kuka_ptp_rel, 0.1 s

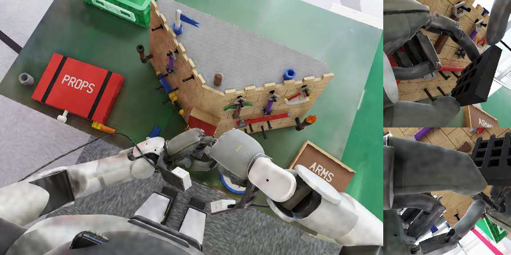R joints -60 -30 64 -126 55 52 -18, 287 -59 273, 22 -6 -97, 38 92 3, 26, tips 97 98 121, 80 152 119, 44 105 59, 26 112 67, 5 111 69. L joints -15 5 -52 -81 -23 14 -19, 301 -58 216, -7 -95 -30, -78 24 -58, 49, tips 47 -97 137, 37 -177 130, 12 -108 69, -7 -113 76, -29 -111 74. Camera 183 -33 974, 22 9 -97, 36 -93 0

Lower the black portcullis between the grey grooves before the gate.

R: PTP_REL {A1 -0.33, A2 0.29, A3 0.09, A4 0.23, A5 -0.21, A6 0.32, A7 -0.17}
R: GRIP(24.8)
L: GRIP(0.0)
